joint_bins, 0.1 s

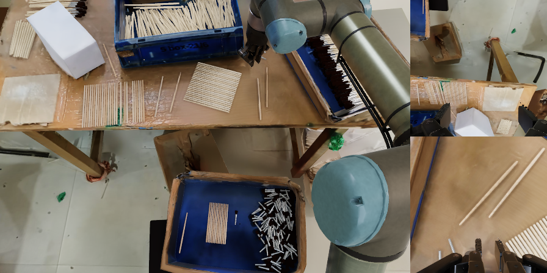R joints 95 -54 64 -102 -92 -25, 728 -178 430, 2 -3 -100, -51 86 -3, 21. L joints 73 -127 112 -104 -82 -14, 375 435 676, 49 0 -87, 0 100 1, 88. Camera 181 35 1177, 38 -4 -92, -11 -99 0

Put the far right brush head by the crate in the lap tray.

125 135 117 132 128 124 61 128 128 128 128 128 128 255
